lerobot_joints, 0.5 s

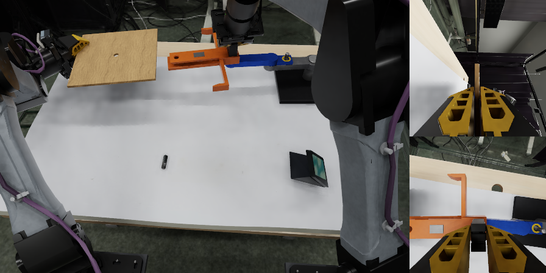R joints 25 125 115 -53 7 13, 490 -20 137, 46 9 -88, 19 -98 0, 20. L joints 31 140 79 60 74 -91, 522 358 96, 74 -68 -1, 3 2 100, 6. Camera -85 -3 556, 58 6 -81, 6 -100 -3
{"right_j1.pos": 25.4, "right_j2.pos": 125.1, "right_j3.pos": 115.4, "right_j4.pos": -52.8, "right_j5.pos": 6.9, "right_j6.pos": 12.9, "right_grip.pos": 21, "left_j1.pos": 31.1, "left_j2.pos": 140.4, "left_j3.pos": 78.9, "left_j4.pos": 60.3, "left_j5.pos": 73.6, "left_j6.pos": -90.9, "left_grip.pos": 6}

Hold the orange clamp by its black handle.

{"right_j1.pos": 26.4, "right_j2.pos": 129.7, "right_j3.pos": 122.3, "right_j4.pos": -57.6, "right_j5.pos": 10.6, "right_j6.pos": 20.3, "right_grip.pos": 6, "left_j1.pos": 31.2, "left_j2.pos": 140.1, "left_j3.pos": 78.8, "left_j4.pos": 60.7, "left_j5.pos": 73.6, "left_j6.pos": -91.0, "left_grip.pos": 0}
